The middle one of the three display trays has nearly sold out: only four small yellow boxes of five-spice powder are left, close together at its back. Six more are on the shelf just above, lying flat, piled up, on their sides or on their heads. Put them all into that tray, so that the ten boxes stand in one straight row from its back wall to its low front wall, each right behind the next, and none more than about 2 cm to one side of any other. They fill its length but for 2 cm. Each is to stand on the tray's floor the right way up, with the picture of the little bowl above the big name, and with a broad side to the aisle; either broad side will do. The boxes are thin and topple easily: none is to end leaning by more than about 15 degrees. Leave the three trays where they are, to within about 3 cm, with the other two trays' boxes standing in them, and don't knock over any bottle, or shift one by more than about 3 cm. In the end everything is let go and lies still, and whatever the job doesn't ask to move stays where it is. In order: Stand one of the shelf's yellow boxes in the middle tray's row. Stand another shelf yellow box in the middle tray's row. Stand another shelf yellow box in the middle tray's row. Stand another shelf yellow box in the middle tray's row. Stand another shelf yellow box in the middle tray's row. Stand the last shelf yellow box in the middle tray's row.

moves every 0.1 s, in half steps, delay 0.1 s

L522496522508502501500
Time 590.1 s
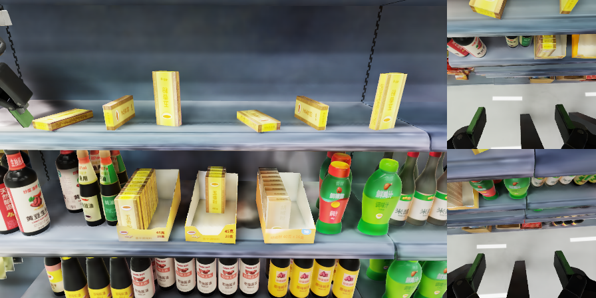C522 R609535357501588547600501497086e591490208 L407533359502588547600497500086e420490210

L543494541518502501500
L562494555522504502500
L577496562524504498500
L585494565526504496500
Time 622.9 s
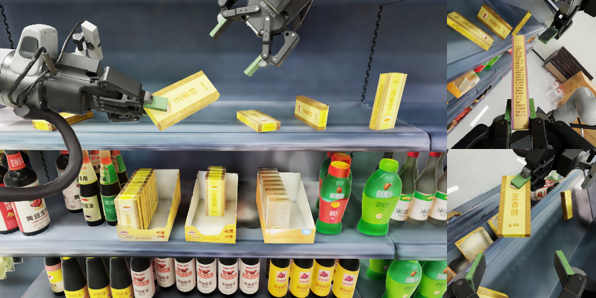C522 R499507381432573507434435539086e585464263 L474526366595524518529434431018e364488250

R510488469500498506500 L510484501505500488490e487510509
R508488473 L508484503505500488490
R508488473 L508486503505500490490
R508490475 L508486503503500490490
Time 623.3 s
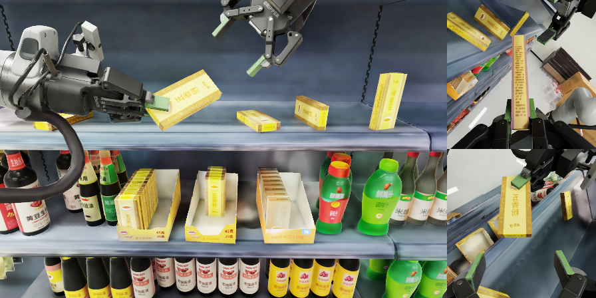C522 R500507380432573507435435539086e586464262 L475525366596522517528434430018e363488250

R508490479 L506488502503500492490
R505494484 L504492502502500494490
R503498490 L502494502
hold
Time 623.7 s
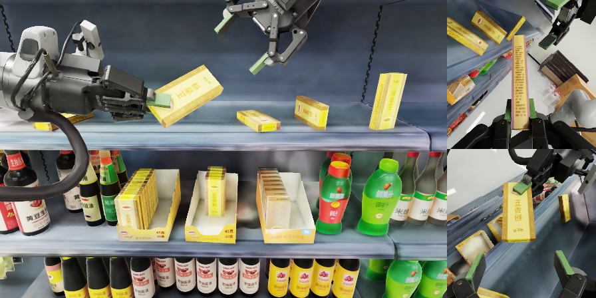C522 R501506377430571507436434539086e587464259 L476524366597519518526434429018e362489251

hold
R498502504
R498500506
R498500506
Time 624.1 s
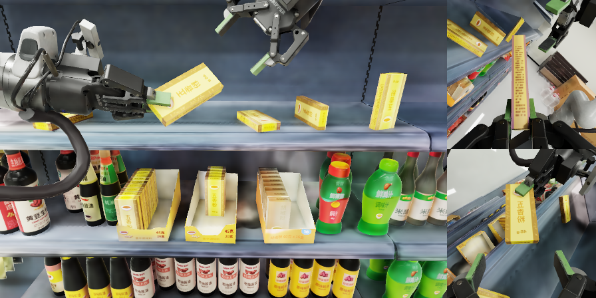C522 R501506376430571507436434539086e587464258 L476524366597518518525434429018e361490251

R498500506
R498498506
R498500506
R498498506
R498498506
R498498506
R498498506
R498498504
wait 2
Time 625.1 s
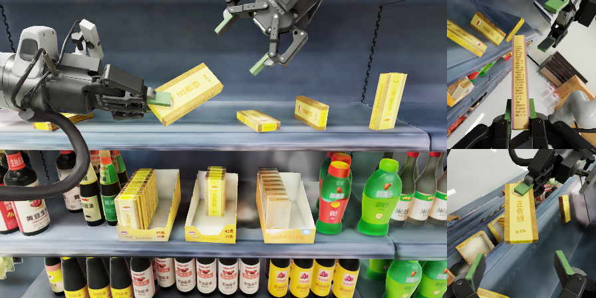C522 R501506377430571506436434539086e587464259 L476524366597518518525434429018e361490251

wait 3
R480518498
R460536497504500498500
R446548498
R444556500
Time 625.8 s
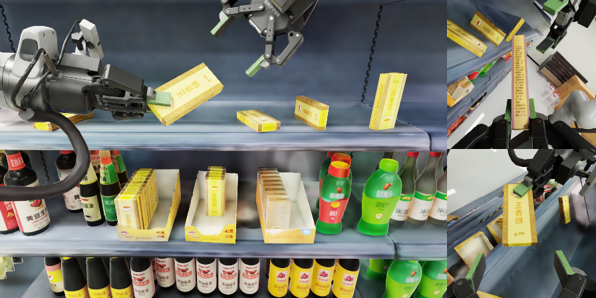C522 R498507377430571506436434538086e586464260 L476524366597518518525434429018e361490251

R454552502
R461546505
R471536506
R478530504
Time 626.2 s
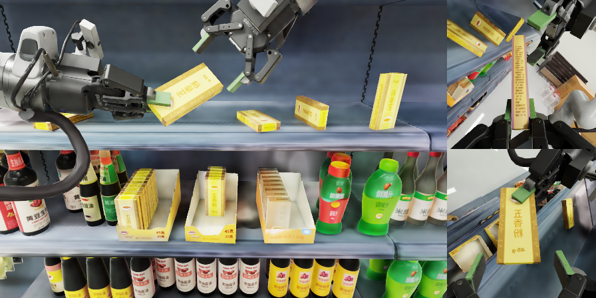C522 R490514377431572506435434537086e585464263 L476524366597518518525434429018e361490251

R484524501
R490518501
R494514500
R498510500 Le508492495
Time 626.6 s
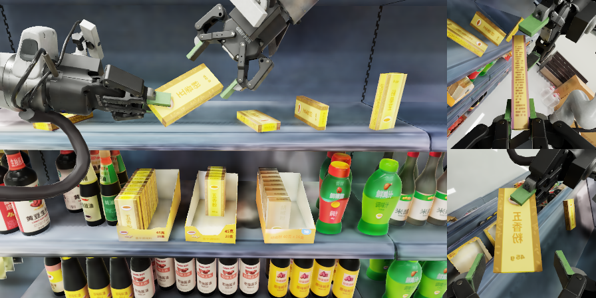C522 R488517377431572506435434538086e585464265 L476524366597518518525434429018e362489251

R498508498504502502460 Le508492495
R500508498504502502460
R500508498504502500460
R502508496502502500469
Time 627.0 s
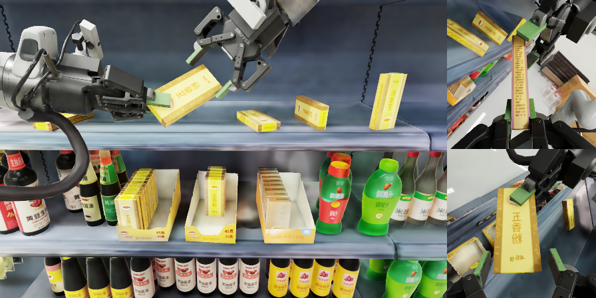C522 R487517377430571507436433537069e585464265 L475524366596519518526434429018e362489251

R502504496502502500478
R500498494502500500485 L502498496
R500498494502500500486 L502496496
R500496496500500500486 L502496496
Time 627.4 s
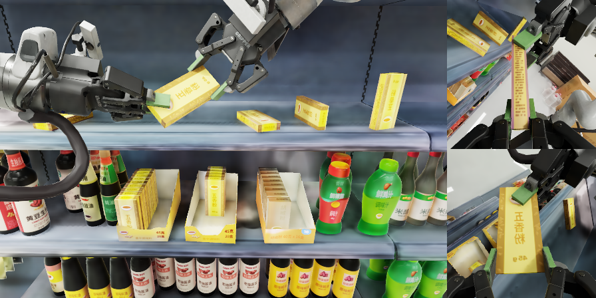C522 R488518378430571507436433537057e585464265 L475524366596519519527434429018e363488250

R500498496 L502496498
L502496498
hold
hold
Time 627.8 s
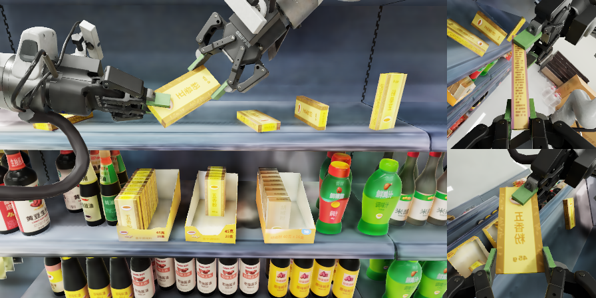C522 R488518377430571508436433537057e585464264 L475524366597519518526435429018e363488250

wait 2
L502498500498500498540
L502498500498500498540
L500498500498500500540
L498502504500498502533
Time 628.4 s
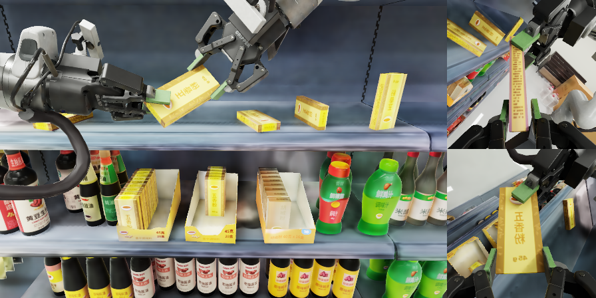C522 R487518377430571508436433537057e585464264 L476523366597517517524434429032e363488250

L498504506500498502524
R504498502 L498506504500498502514
R504498502 L498506504500498502505
R502498502 L498506504
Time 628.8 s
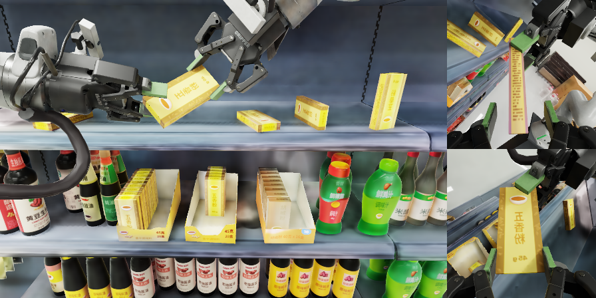C522 R487518377430571508436433537057e585464264 L476523366597517517524434429061e363488250

R502498502 L498506504
R502498502 L498506504
L500506502
L500504500
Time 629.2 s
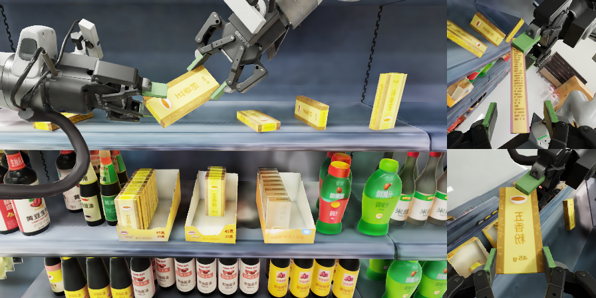C522 R488518377430571508436433537057e585464264 L475523366597517518525434429061e363488250

L500504498
hold
L490502495
L480500494
R504494502 L453494488
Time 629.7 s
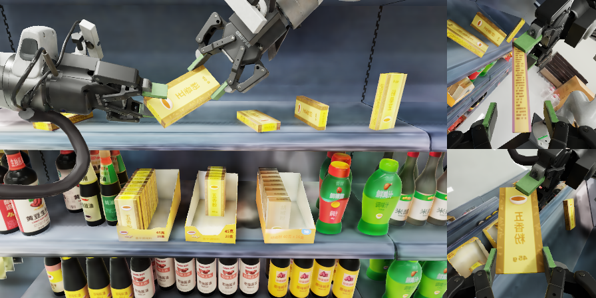C522 R488518377430571507436433537057e585464264 L475524366597518518526434430061e363488250

R508492501 L425486484
R508492501 L425480480
R514494499500504500490 L432472475508502503500
R518496497498508500490 L448468472513504509500
